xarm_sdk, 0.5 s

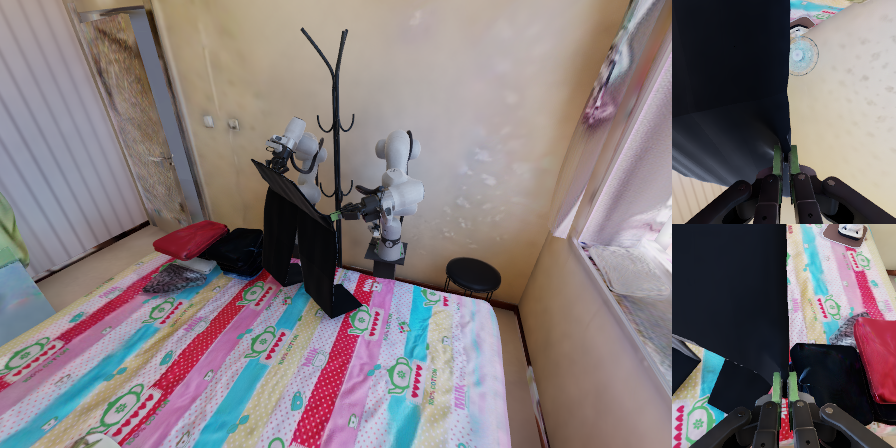R 326 -283 561, 70 -19 -69, -9 -98 17, 9. L 606 141 560, 48 -85 -21, 88 46 14, 9. Camera 1459 438 1041, -82 -28 -49, -32 95 -1
right.set_servo_cartesian([325.7, -282.7, 561.0, 165.9, -44.5, 4.4])
right.set_gripper_position(88)
left.set_servo_cartesian([605.9, 140.8, 560.3, 145.7, 75.2, 84.3])
left.set_gripper_position(85)

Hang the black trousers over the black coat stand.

right.set_servo_cartesian([332.8, -294.0, 677.9, 152.3, -55.9, 28.6])
right.set_gripper_position(2)
left.set_servo_cartesian([556.4, 164.4, 674.7, 85.6, 75.0, 27.6])
left.set_gripper_position(2)
